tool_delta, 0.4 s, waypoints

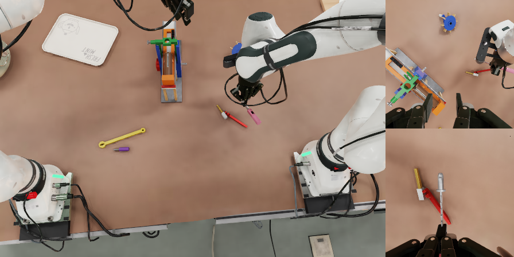R 188 984 450, 0 94 -34, 91 15 39, 3. L -38 693 599, 25 97 -4, 69 -21 -69, 38. Camera 1088, -1 94 33, 100 1 0

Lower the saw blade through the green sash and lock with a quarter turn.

R471502489513489526497 L532558517515499516501
